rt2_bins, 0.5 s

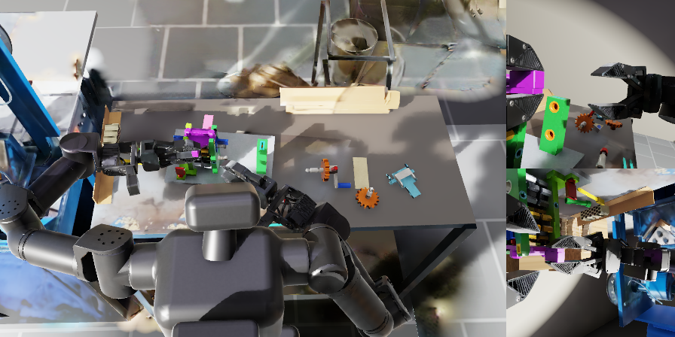R 333 1 196, 60 80 -4, 8 -2 100, 45. L 402 88 197, 13 -99 -4, -16 2 -99, 26. Camera -323 -65 1276, 52 -1 -85, -2 -100 0

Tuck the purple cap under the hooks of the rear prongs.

0 128 128 128 128 128 128 143 126 128 119 125 103 129 227
